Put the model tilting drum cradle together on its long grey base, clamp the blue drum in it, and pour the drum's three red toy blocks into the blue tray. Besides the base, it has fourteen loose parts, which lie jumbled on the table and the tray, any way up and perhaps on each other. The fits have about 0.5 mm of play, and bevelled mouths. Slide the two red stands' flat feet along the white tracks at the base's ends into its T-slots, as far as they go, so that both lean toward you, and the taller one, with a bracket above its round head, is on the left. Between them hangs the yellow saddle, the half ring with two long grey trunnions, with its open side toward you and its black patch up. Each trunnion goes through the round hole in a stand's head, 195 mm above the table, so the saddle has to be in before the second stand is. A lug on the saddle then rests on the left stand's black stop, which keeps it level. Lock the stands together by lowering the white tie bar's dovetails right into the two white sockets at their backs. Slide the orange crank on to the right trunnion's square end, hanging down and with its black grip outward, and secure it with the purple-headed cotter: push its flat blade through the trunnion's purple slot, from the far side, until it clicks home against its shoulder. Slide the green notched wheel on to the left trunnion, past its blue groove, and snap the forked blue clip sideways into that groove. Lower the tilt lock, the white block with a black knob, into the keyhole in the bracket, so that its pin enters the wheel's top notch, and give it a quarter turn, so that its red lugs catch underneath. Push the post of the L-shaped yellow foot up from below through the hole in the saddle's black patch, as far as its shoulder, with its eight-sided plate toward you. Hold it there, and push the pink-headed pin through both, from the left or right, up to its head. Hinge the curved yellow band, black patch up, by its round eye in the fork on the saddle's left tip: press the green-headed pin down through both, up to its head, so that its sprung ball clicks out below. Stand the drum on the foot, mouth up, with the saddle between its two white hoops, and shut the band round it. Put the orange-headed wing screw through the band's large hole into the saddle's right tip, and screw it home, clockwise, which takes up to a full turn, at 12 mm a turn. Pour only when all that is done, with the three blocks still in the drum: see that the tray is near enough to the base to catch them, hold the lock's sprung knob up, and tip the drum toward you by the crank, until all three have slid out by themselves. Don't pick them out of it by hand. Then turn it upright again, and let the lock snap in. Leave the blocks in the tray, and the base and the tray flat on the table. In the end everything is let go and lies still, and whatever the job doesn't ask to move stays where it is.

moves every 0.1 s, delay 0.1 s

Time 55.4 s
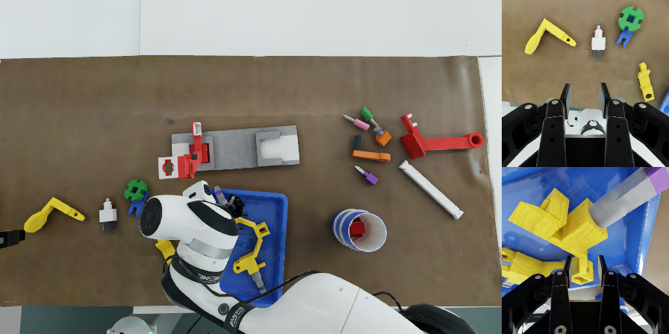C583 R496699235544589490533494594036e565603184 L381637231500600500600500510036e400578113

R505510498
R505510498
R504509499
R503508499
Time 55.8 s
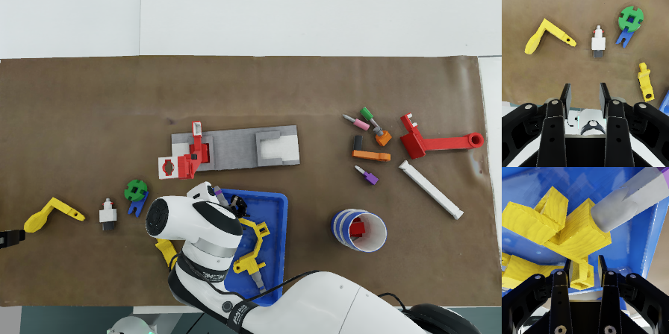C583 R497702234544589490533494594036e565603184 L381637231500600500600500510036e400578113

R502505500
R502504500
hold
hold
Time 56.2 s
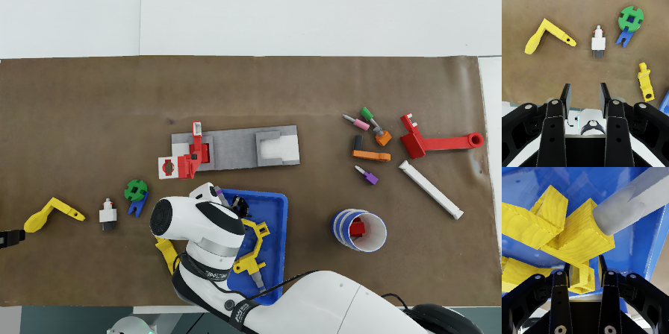C583 R498704234544589490532495594036e566603185 L381637231500600500600500510036e400578113

hold
hold
hold
hold
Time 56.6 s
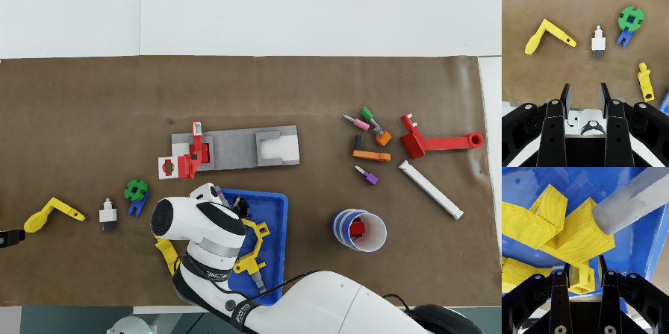C583 R499704234544589490533494594036e566602184 L381637231500600500600500510036e400578113

hold
hold
hold
R500500500500500500464
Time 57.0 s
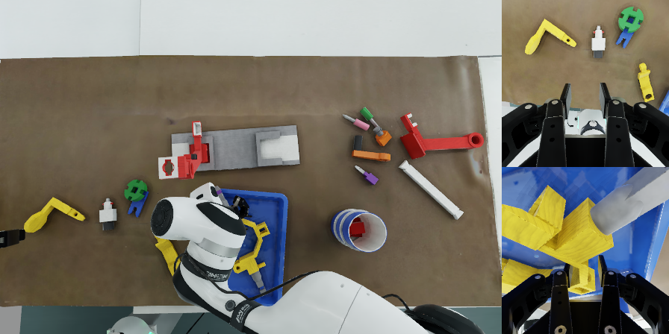C583 R498704234543590490534494594036e566602184 L381637232500600500600500510036e400578113

R500500500500500500464
R500500500500500500465
R500500500500500500481
R499500500500500500488
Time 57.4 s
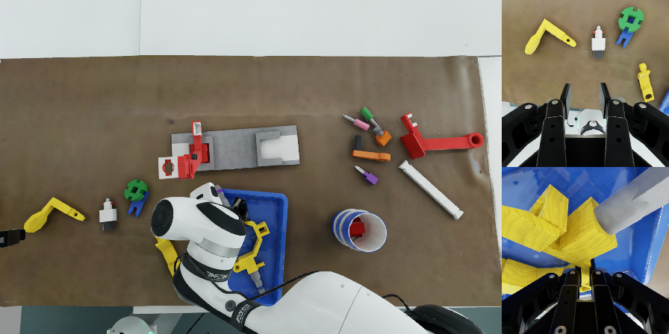C583 R499704234543590490534493594012e566602184 L381637232500600500600500510036e400578113

R499500500500500500488
R499500500500500500488
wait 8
R500494500 L500500500500500499494
R500489500 L500500500500500499494
R500481500 L500500500500500499495
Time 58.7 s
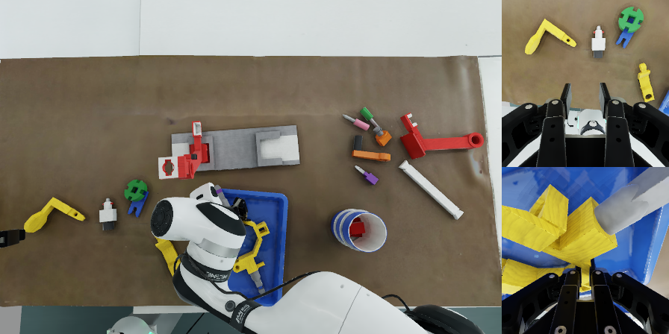C583 R498704234543590491534493594012e566602184 L381637232500600500600500510033e400578113

R500474499
R502461496
R504450492498500500490
R501439481498502505490 L509499499498497496500
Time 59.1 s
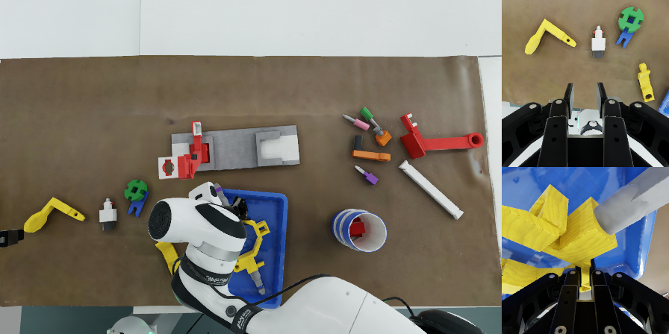C583 R499699235543590493535491593012e567600182 L381637232500600500600500510030e400578113

R497433471497503510490 L519497498497494492500
R491424463497505520490 L536494497493489485500
R491419460497508528490 L549491495490486480500
R493415466496510536490 L563487495486482475500
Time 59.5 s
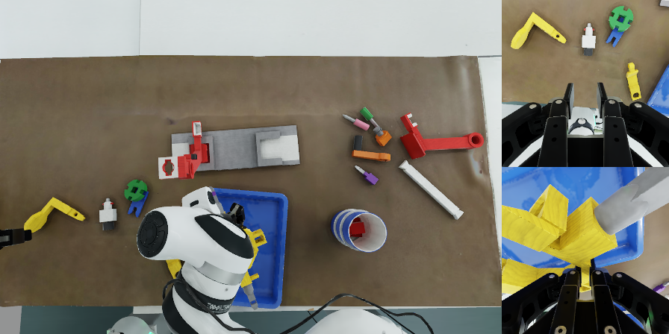C583 R494680229531595491541496591012e573591174 L387637231509600498598492517030e400577114

R498413472496511539490 L573484496483479472500
R504416481495512541490 L580483496479477470500
R506420486493513542490 L583482495476477469500
R509428493491514542490 L584481494473478469500
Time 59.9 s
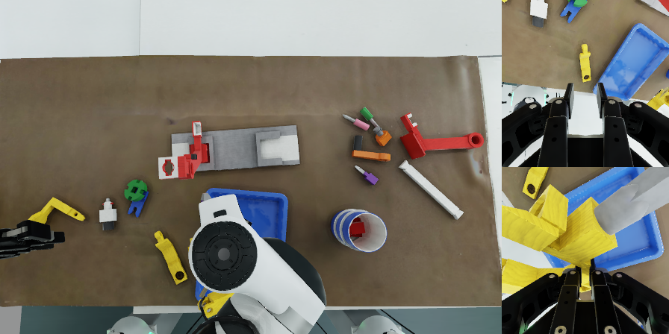C583 R490653222488598483550520584012e588578156 L409634230539591489585469542030e399576120

R511433499488514542490 L584481494471479470500
R512443506485515541490 L584481493469480471500
R513450510483515541490 L584482491468481471500
R513464514480515538490 L584483489467483471500
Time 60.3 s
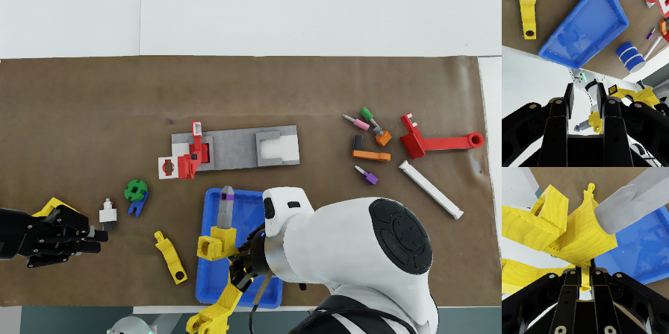C583 R493632223445580477548553570012e597574140 L434628230570569479559461571030e399575126

R513474515478514536490 L582484487467485472500
R511488513476512532490 L576485486468487474500
R509495511475510529490 L571486488470489476500
R505503509476508524490 L562490489476491481500
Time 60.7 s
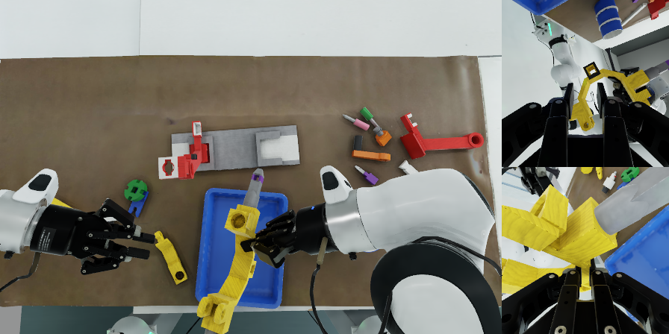C583 R499627230418551475536581546012e601574139 L459624228589537474536474590030e399575129

R501507509478507521490 L556492490480493484500
R497509509481505518490 L547495490487495489500
R495509508483503516490 L540496490491497493500
R495506507486502514490 L531497490495498496500
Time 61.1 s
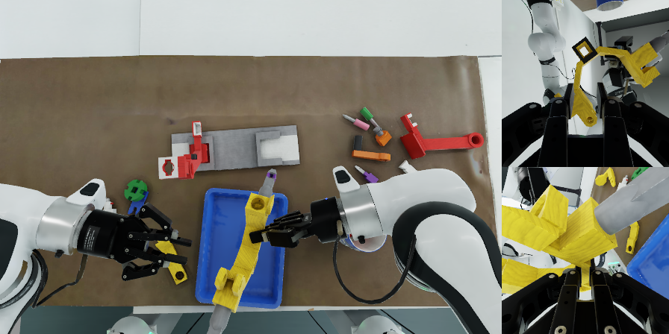C583 R502633233408531476526594522012e601574142 L475623226595518476527487596030e400575129

R495502506489501512490 L526496491497499497500
R495498505492500511490 L520496492498499498500
R495494504494500510490 L516495492
R494492503496499509490 L513495493
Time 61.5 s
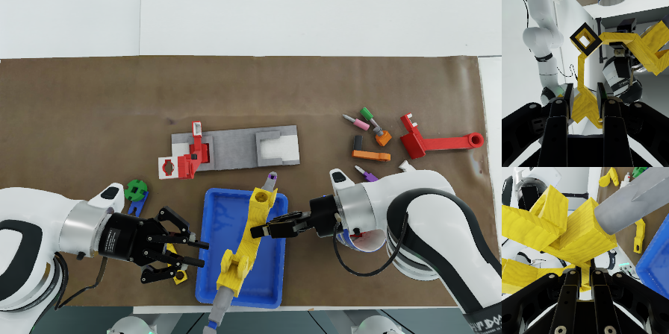C583 R502638234406523477522597509012e601574146 L482624225596516476526490596030e400575129

R494491503497499509490 L511495493
R494489503498498509490 L509494494
R495488503498498508490 L507494494
R495487503499498508490 L506494494
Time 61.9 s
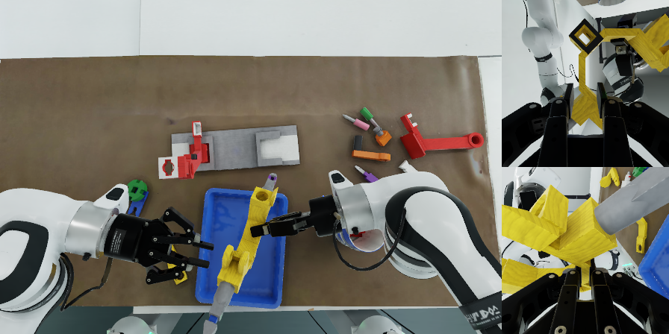C583 R502639234405521477520598506012e601574147 L483624225596516476526490596030e401575129

R495486503500498508490 L506494494
R494486503500498508490 L506494494
R494486502500498507490 L505495494
R495489503500498506490 L503496495
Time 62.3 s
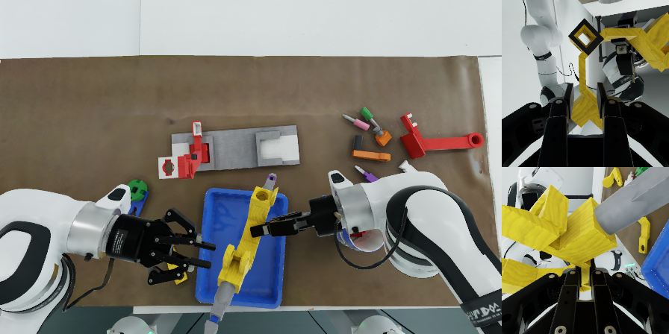C583 R502638234404519477518598505012e600574147 L484623224596515476526491596030e400575129

R496493503500498504490 L500497496
R495496503 L499498498
R496498503 L499499499
R497499502
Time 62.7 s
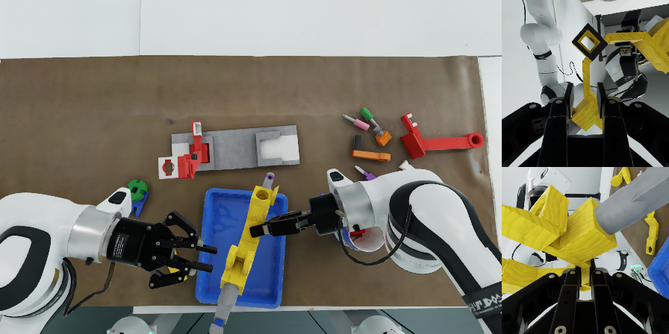C583 R501636234404514476513599505012e600574149 L485622223596514476525490596030e400575127

hold
hold
hold
hold
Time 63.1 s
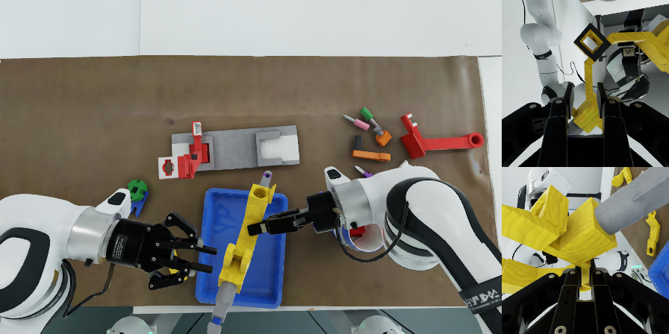C583 R500636235404514475513599506012e600575150 L485622223596514476525490596030e400575127

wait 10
L503500501
L507500501501501501500
L511500500
L515501500502502502500
L517501499
L517501499
L517501499
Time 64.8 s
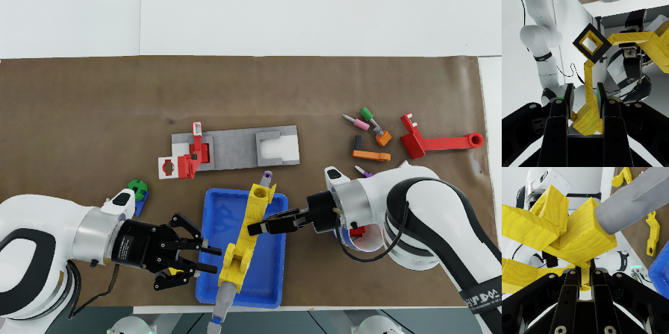C583 R500636235404514475513599506012e600575150 L488623222596516476526490596030e401575127

L517501498
L517502498
L517502498
L517502498
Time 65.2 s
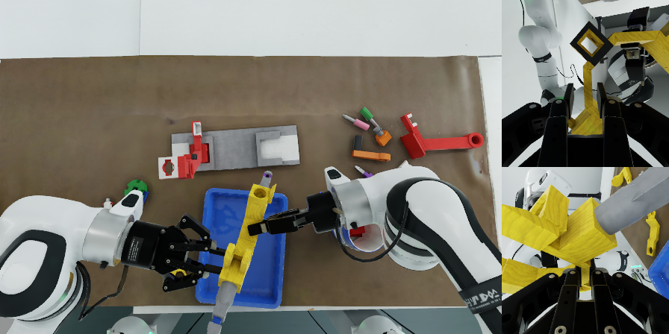C583 R501636235404514475513599505012e600575150 L491623222596516476526490596030e401575127

L517502497
L516502497
L514502497
L512501498
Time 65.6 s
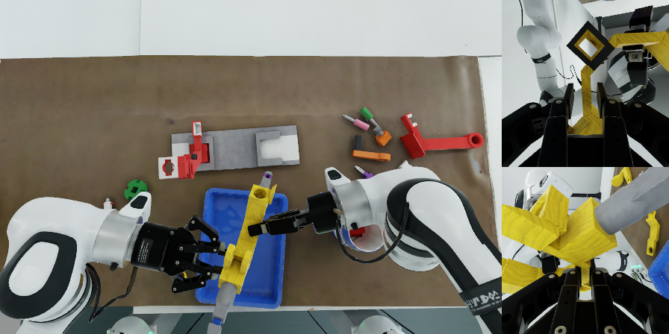C583 R501636235404514475513599506012e600575150 L495624221596516476526490596030e402575127

L510501499
L508501499
L506501500
L505501500
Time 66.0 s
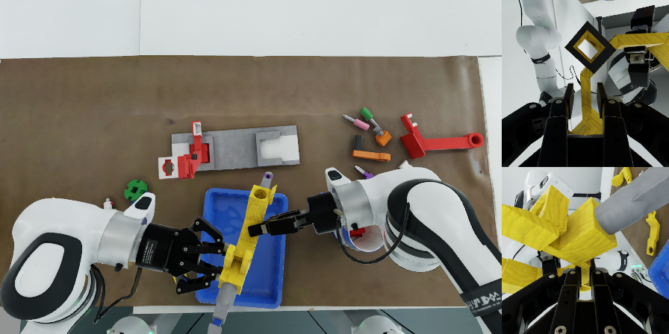C583 R501636235404514475513599505012e600575149 L496624221596516476526490596030e402575127

L505500500
L505500500
L505500500
L504500500
L502499501
hold
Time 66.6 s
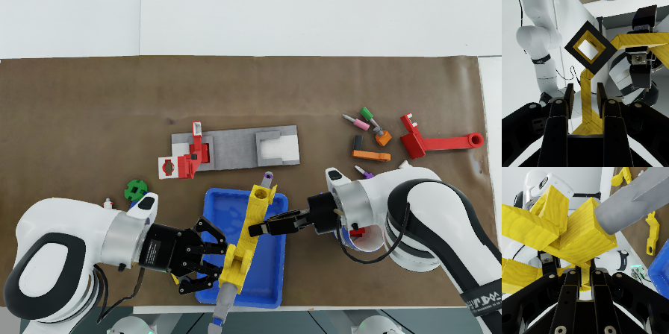C583 R501636235404514475513599505012e600575149 L498624220595516475527490596030e402575128

hold
hold
L499501499500500500470
L499501499500500500470
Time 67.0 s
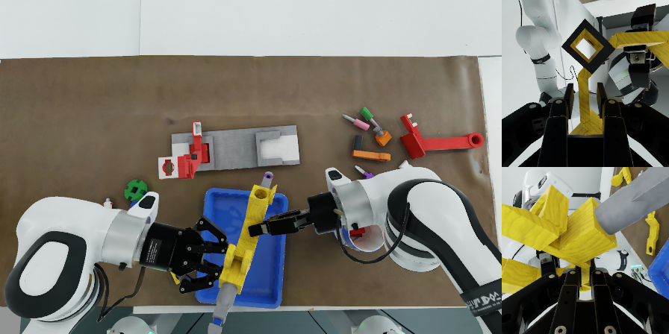C583 R501636235404514475513599505012e600575149 L498624221595516475527489596029e402575128

L499501499500500500471
L499501500500500500489
L499500500500500500489
L499500500500500500489
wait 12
R498500500500500500514
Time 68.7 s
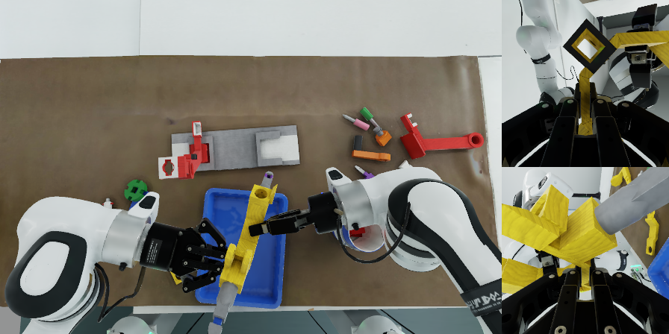C583 R501636235404515475514599505012e600575149 L498624221595516475527490596011e402575128

R498500500500500500514
R498500500500500500514
R499500500500500500506
hold
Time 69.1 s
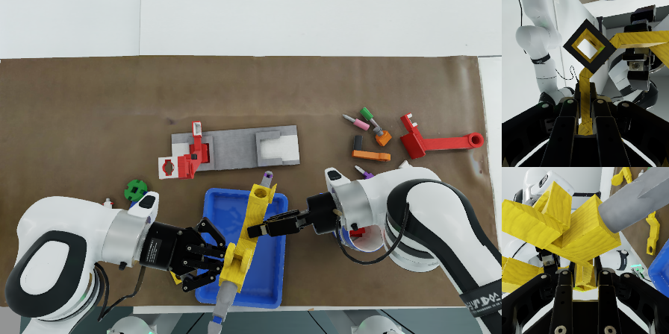C583 R500636234404514475513599506026e600575149 L498624221595516475527490596011e402575128

R501501502
R501501502
R501501502 L500499498
R501501502
R501501502
R501501502 L500499498
R501501502
R501501502
R501501502
R501501502
R501501501
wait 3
R505501500
R511500501
R517499500
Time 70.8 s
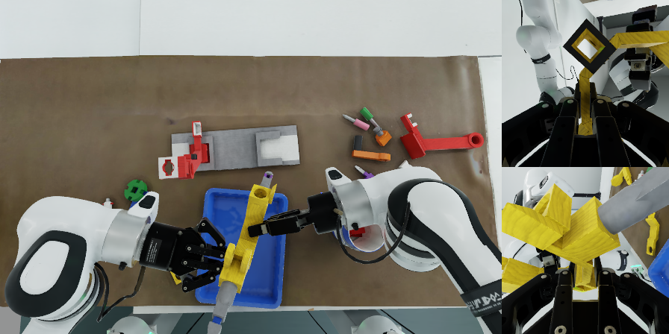C583 R501636235404515475514599505026e600575149 L498624221595516475527490596011e402575128

R520498499
R523498495
R524498492
R528498491501497498500
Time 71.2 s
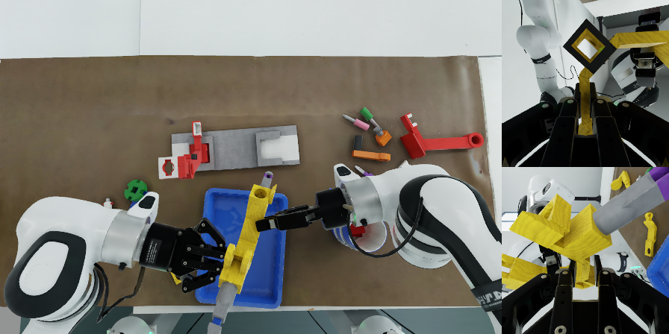C583 R505635238404514477513599505026e601574149 L498624221595516475527489596011e402575128

R531497490501497498500
R542497490502493493500
R551496490502490489500
R563496493504484479500
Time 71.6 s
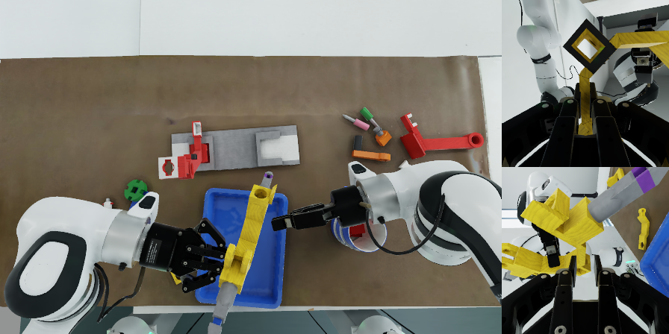C583 R514636237405518474516598506026e602574149 L498624220595516475527490596011e402575128

R570495497505480472500
R577496501507480464500
R580497505509481460500
R583499508510486459500
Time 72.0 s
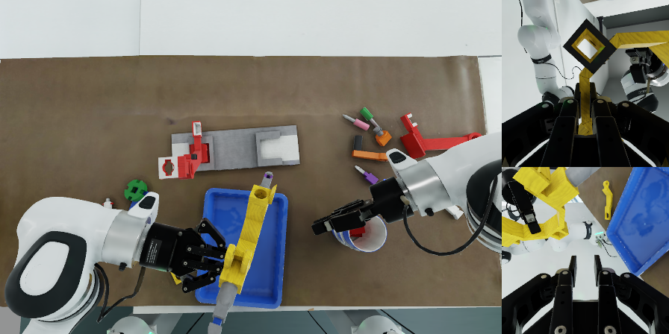C583 R537636236420546461543589518026e604574148 L498624220595516475527490596011e402575128

R584500509511490459500
R586501508512496461500
R588500506514501463500
R588498503515506466500
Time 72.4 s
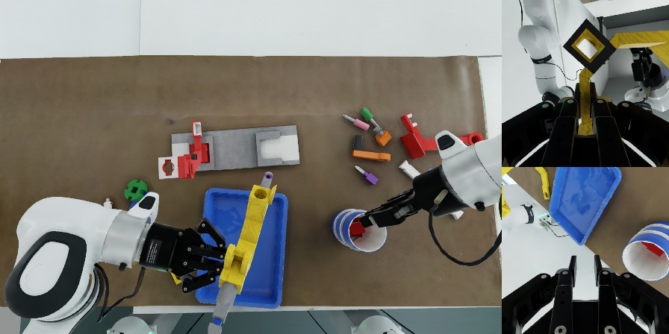C583 R562637240451580464574560532026e605574147 L498624220595516475527490596011e402575128

R587497503516511469500
R580499501515513473500
R574503498514514477500
R565506496512514481500
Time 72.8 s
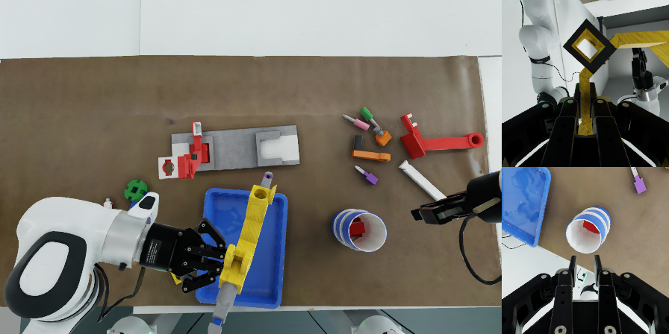C583 R588635244477596482592528529026e605573138 L498624220595516475527490596011e402575128

R558507496510513484500
R548507495508511487500
R541506496507509489500
R532506496506507491500
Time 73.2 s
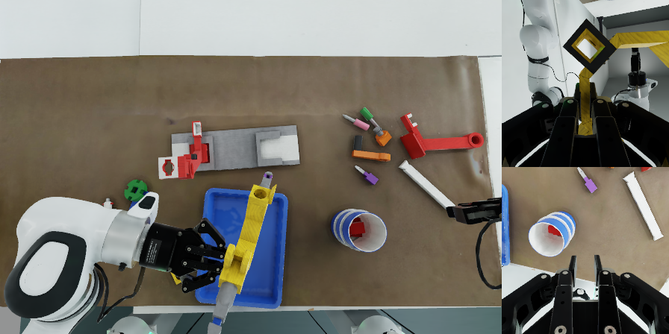C583 R605636245490599494598511517026e604574130 L498624220595516475527490596011e402575128

R527505496505506492500
R521504495503504493500
R517504495502503494500
R514503495502502495500
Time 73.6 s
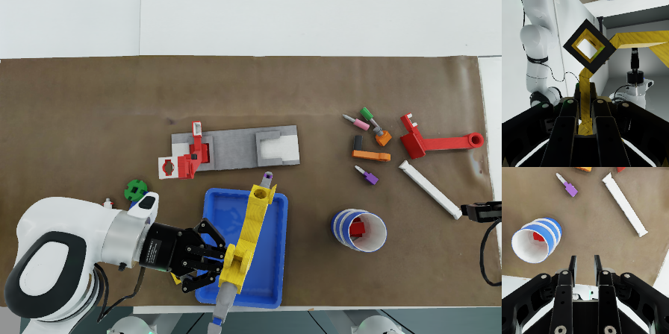C583 R612636245496600499599504510026e603574128 L498624220595516475527490596011e402575128

R512503495502501496500
R510503495502500497500
R508503494501500497500
R506503494
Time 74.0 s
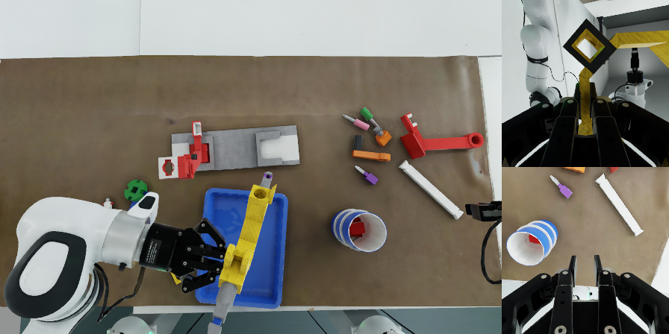C583 R614636246498600500600502508026e603574127 L498624220595516475527490596011e402575128

R505503494
R505503494
R505503494501499497500
R504503495
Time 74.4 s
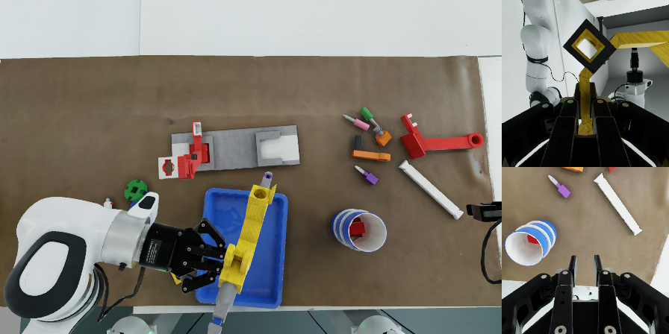C583 R615637245499600500600501508026e603574127 L498624220595516475527490596011e402575128

R502502496
R500501498
R500500499
hold
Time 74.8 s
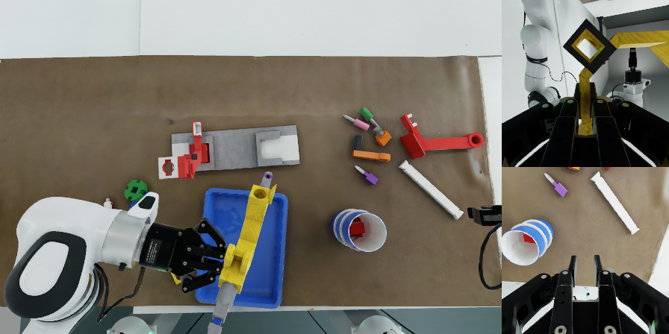C583 R616637244500600501600500508026e603574125 L498624220595516475527490596011e402575128

hold
R499500502
R499500502
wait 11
L501503505504503501490
L502506509507506502490
L503510517513511504490
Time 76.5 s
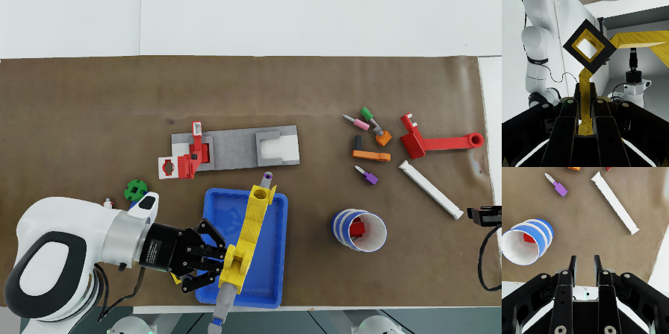C583 R616637244501600501600499508026e603574124 L497625220595518474528488595011e402575129

L506512526517514505490
L509515534519517505490
L511516537519518505490
L512516535516518505490
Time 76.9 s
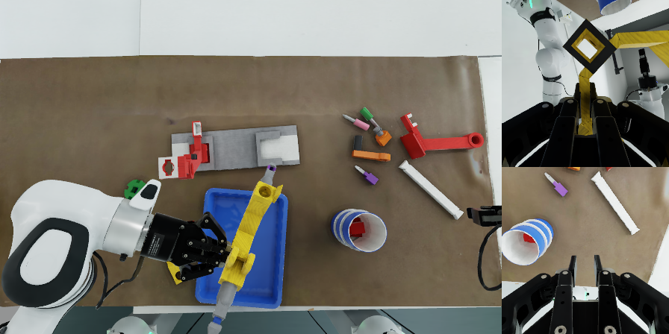C583 R616637244501600501600499508026e603574125 L497628224590530468540473588011e403575134

L513515532514516504490
L512511526511514503490
L511509522509512502490
L509507517507509501490
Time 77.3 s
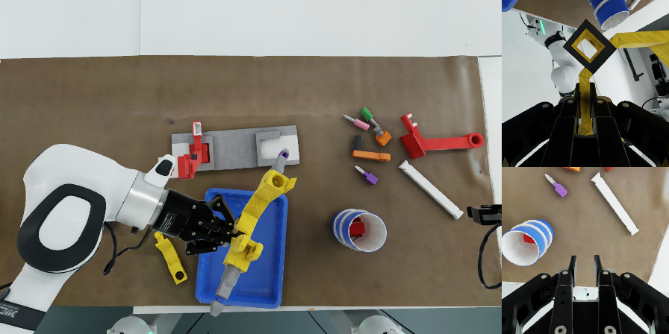C583 R616637244501600501600499508026e603574125 L498632231583541462553463576011e405576146

L508506514505507501490
L507505511504506500490
L506504510502505500490
L506503509501504500490
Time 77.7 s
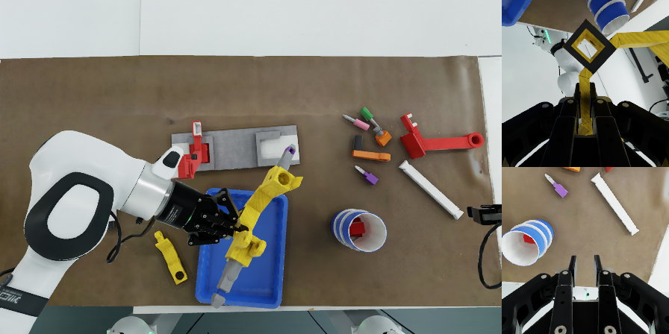C583 R616637244501600501600499508026e603574125 L499634233580545460558460571011e406577150

L506503508500503499490
L506503507500503499490
L505504506499503499490
L505503506
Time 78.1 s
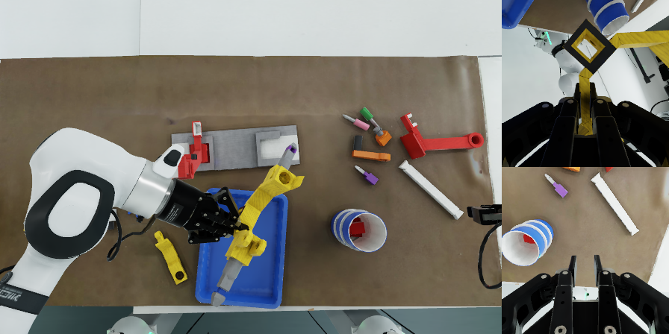C583 R616637244501600501600499508026e603574125 L499634234579545460559459570011e406577151

L505503506
L503502505
L501501504
hold
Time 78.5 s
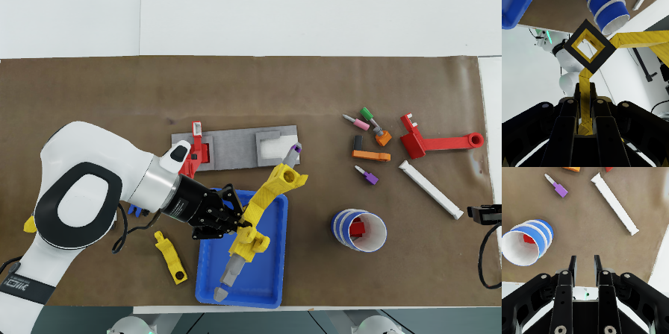C583 R616637244501600501600499508026e603574125 L501635235579544457560459569011e407578154

L498498500
L498498498
L498499497
L499500497
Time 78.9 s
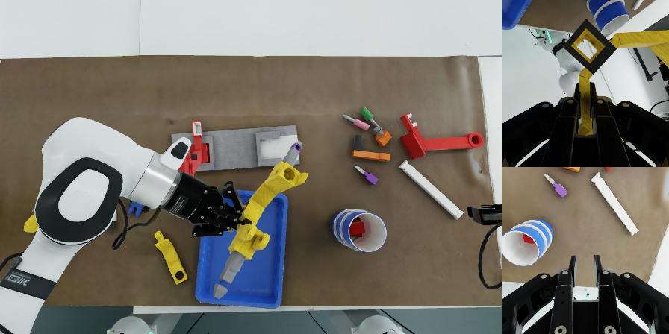C583 R616637244501600501600499508026e603574125 L500634236579544457560459569011e407578155

L499500497
L499500497
L499500497
L498500498
L498500498
L499500498
L499501498
hold
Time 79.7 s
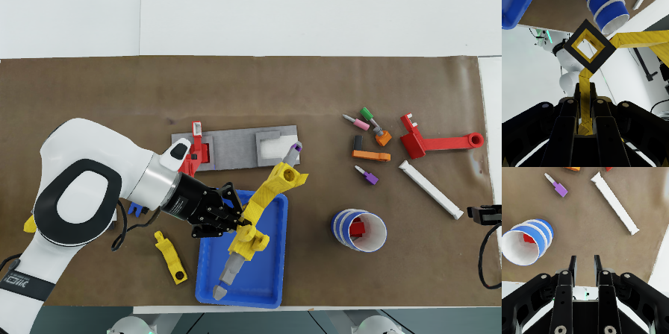C583 R616637244500600501600499508026e603574125 L500634235579544457560459569011e407578155

hold
hold
hold
hold
